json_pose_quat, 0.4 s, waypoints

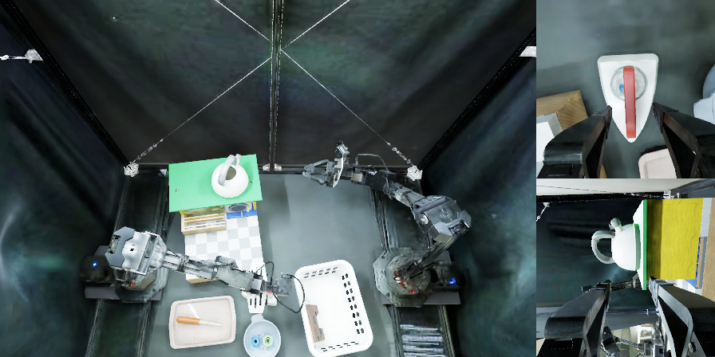R 307 -116 245, 13 99 1, 0 1 -100, 36. L -64 30 73, 0 -23 -97, -100 1 0, 40. Camera -218 11 1244, 44 0 -90, 2 -100 0
{"right": {"position": [0.307, -0.116, 0.245], "rotation": [0.708, -0.703, 0.046, -0.048], "gripper": 0.036}, "left": {"position": [-0.064, 0.030, 0.073], "rotation": [0.081, 0.700, -0.705, 0.079], "gripper": 0.040}}

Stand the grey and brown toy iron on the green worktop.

{"right": {"position": [0.307, -0.117, 0.245], "rotation": [0.706, -0.705, 0.047, -0.047]}, "left": {"position": [-0.062, 0.031, 0.066], "rotation": [0.075, 0.703, -0.703, 0.077], "gripper": 0.039}}
